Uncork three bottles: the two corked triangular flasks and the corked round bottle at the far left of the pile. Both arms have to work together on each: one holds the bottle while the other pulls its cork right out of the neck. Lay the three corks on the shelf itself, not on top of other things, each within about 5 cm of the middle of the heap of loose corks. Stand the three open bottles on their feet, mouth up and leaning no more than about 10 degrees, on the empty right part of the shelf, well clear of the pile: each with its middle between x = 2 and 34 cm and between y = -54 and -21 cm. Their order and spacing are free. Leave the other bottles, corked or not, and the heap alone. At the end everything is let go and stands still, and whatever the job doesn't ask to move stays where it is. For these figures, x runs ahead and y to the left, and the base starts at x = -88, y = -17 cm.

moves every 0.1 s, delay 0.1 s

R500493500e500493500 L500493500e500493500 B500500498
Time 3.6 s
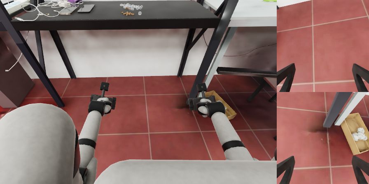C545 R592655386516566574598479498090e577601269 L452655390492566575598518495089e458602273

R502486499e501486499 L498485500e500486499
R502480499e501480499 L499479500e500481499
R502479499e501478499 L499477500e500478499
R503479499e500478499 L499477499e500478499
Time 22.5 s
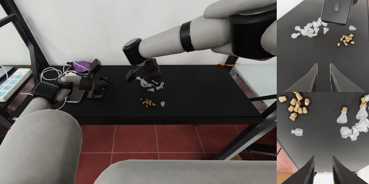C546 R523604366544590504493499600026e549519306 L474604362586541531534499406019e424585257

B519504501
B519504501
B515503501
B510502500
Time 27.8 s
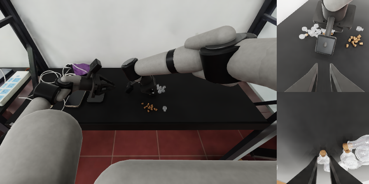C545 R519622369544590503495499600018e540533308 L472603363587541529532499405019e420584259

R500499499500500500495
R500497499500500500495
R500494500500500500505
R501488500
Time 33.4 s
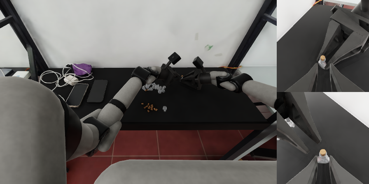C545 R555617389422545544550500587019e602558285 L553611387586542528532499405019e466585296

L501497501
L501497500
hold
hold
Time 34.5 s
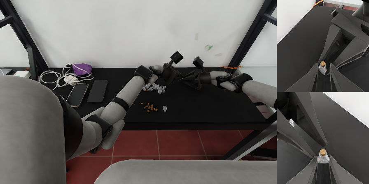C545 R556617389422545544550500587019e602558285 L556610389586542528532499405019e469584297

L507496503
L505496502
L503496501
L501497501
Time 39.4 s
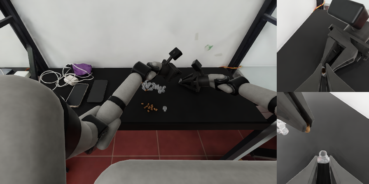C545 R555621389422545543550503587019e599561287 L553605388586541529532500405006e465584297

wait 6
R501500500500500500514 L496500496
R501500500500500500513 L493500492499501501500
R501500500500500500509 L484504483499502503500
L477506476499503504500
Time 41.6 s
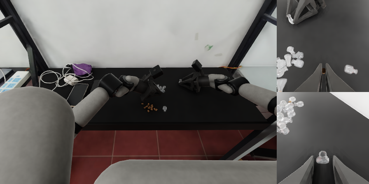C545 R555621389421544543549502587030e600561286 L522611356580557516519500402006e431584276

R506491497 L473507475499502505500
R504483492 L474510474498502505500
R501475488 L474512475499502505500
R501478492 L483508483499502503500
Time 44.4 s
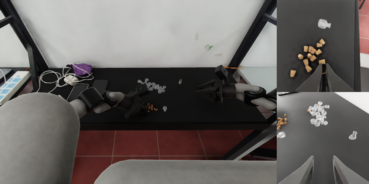C545 R564607359421542545550500587030e617538264 L508621342576565511515499401006e416572268

R497495500
R499497500
R500498500
R499498500
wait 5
L500499500500500500514
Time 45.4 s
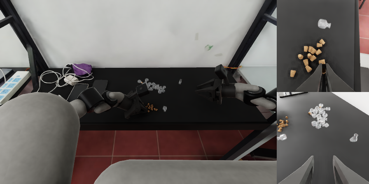C545 R563606359421541545550500587030e617538264 L508621342576565511515499401006e416572268

L500499500500500500510
L500499500500500500506
L501498501
hold
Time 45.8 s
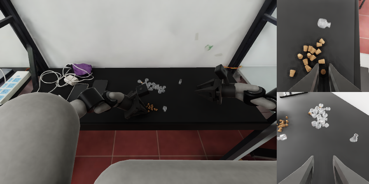C545 R563606359421541545550500587030e617538264 L508621342576565510515499401016e416571268

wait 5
L499497500
L499494500
L498489501501501501500
L496485502501502503500
L496481508502504507500e497479515
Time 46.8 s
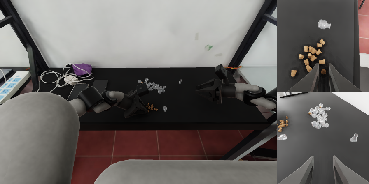C545 R563606359421541545550500587030e617538264 L507619342575566510514500401016e416569270

L496480512503505510500e499476521
L497480517504508514500
L496483522504508517500
L499482523505509517500
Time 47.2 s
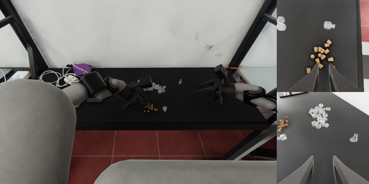C545 R563606359421541545550500587030e617538264 L506613348562578507504505400016e418561278

L500480523505509516500
L498484524505509517500
L498487524505509517500
L498490525505509517500
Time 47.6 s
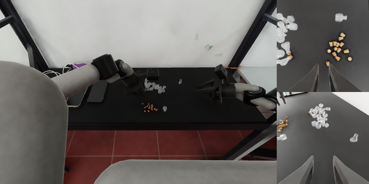C545 R563606359421541545550500587030e617538264 L505609357543590506489512401016e424554289

L498491526504509516500
L498492526504509516500
L499492526505510517500
L499493525505510517500
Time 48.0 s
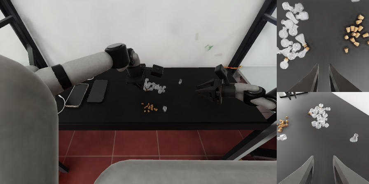C545 R563606359421541545550500587030e617538264 L503608367521598508474513404016e432548298

L499493525505510516500
L499493525504510516500
L499494524504509517500
L499495524504509517500
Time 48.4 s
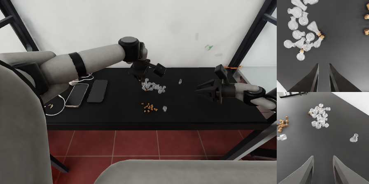C545 R563606359421541545550500587030e617538264 L501606377499599513460511409016e442542304

L500496524504510517500e529482514
L499499524504510517507e531484513
L500499524505509516507
L502498515503506509505
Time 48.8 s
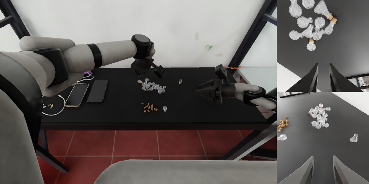C545 R563606359421541545550500587030e617538264 L499607387477595521446506416021e452538309

L502503510501505508506
L498507510501504509505
L499508510501504508500
L503504504500503504500e512494502
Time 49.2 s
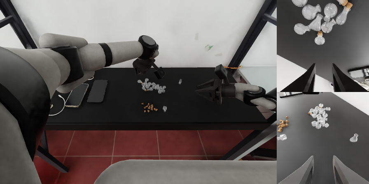C545 R563606359421541545550500587030e617538264 L499609392469592525441502419025e458538310

L501505502500502502500e509493501
L501504502501501501500
L502504504501501501500
L502506502501502502500
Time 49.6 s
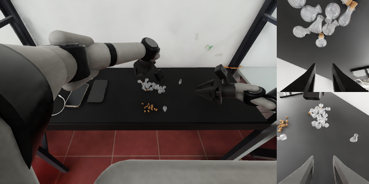C545 R563606359421541545550500587030e617538264 L499611393466590526440500420025e462537311

L501504502
L501506500
L500507500
L501506498
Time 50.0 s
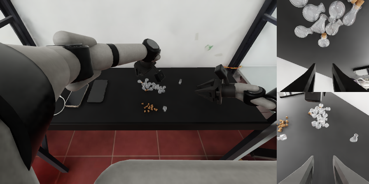C545 R563606359421541545550500587030e617538264 L499612394465590528439501421025e463537311

L501504498
L501502499
hold
L501502499
L501502499
hold
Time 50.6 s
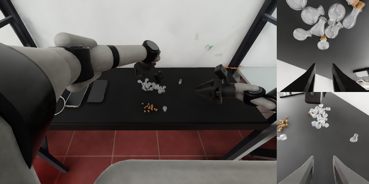C545 R563606359421541545550500587030e617538264 L499613393465590527439500421025e463538311

hold
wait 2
L501505500
L501510501
L501514500499501500500
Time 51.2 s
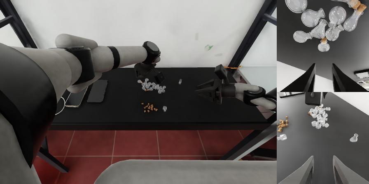C545 R563606359421541545550500587030e617538264 L500615394465590528438501421025e464539311

L500512499
L501509500
L501506501
L500506500
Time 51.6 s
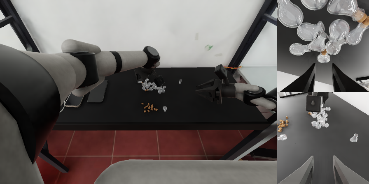C545 R563606359421541545550500587030e617538264 L500620393465590527437500422025e465542311

L500504500
L499504500
L499504500
L499504500
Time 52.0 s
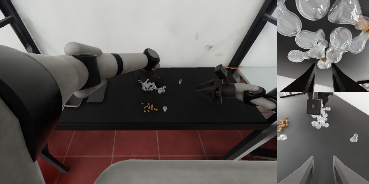C545 R563606359421541545550500587030e617538264 L500622393465590527437500422025e466543311

L499502500
hold
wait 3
L499500501500500500495
L499500501500500500495
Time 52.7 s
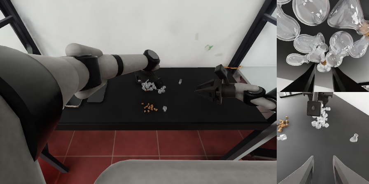C545 R563606359421541545550500587030e617538264 L500622393465590528437500422024e466543311

L499500500500500500490
L499500499499500500490
L500499499499500500491
L500499499500500500495
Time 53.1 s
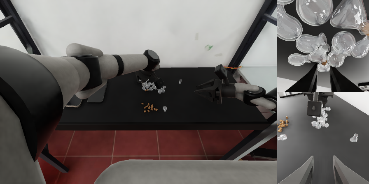C545 R563606359421541545550500587030e617538264 L500622394466590528437500422018e466543311

L500499500500500500495
L499497500500500500495
L500494499500500500505
L500488499500499499500
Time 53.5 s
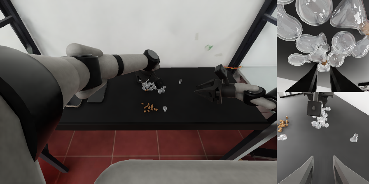C545 R563606359421541545550500587030e617538264 L500622394466590528437500422018e466543311

L501482500
L506477499500497495500
L510474498500495491500
L514475495499492486500
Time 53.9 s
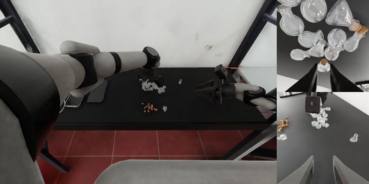C545 R563606359421541545550500587030e617538264 L503618391472593524439503421018e463541311

L515478493498491484500
L517481491498491484500
L519483490498491483500
L522488489497491482500
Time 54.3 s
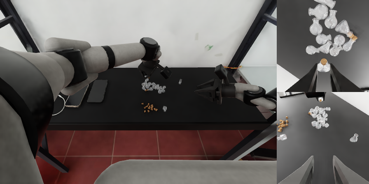C545 R563606359421541545550500587030e617538264 L511610387491598518452512413018e458541310

L521493489497491482500
L522498488498491483500
L523500488498491483500
L525500488497491482500
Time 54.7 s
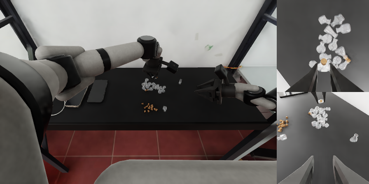C545 R563606359421541545550500587030e617538264 L520609382514598514466518408018e453545309

L524499488497491482500
L523499487497491482500
L524500487497491482500
L523501487497491482500
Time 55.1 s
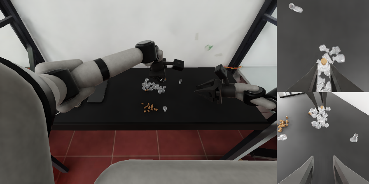C545 R563606359421541545550500587030e617538264 L530609377537592513483520404018e451554307

L524501487497491482500
L524500487497491483500
L524500487497491483500
L525500486497491482500
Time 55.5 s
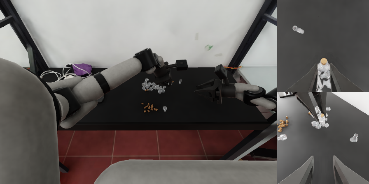C545 R563606359421541545549500587030e617538264 L539610372556582515500518402018e450566302

L526500486497491481500
L525504486497491482500
L524506487497492482500
R499501500 L523507488497493483500
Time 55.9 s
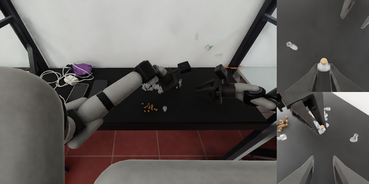C545 R563606359421541545549500587030e617538264 L548613367572567520516512402018e452580295

R499502501 L519506491497493485500
R499503501 L516503493498495488500
R499502501 L509498497500497493500
R500504502500500500495 L507497498500497494500
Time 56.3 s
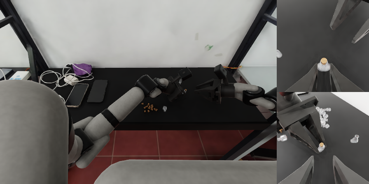C545 R562606359420541545549500587030e617539264 L554617363580556523525505403018e455589288

R501505502500501499495 L507496499500497493500
R500506501500501500491 L509499497499497493500
R500504502500501500495 L508500498499497494500
R500505501 L506498499500498495500
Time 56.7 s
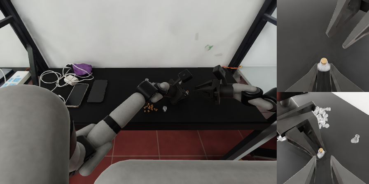C545 R561608360420541545549501587019e616540265 L557617362583549525528501404018e457593285

R500505502 L506497499500498495500
R501506502 L505498499500497495500
R501504501 L504497500500498497500
R502502501 L502497501
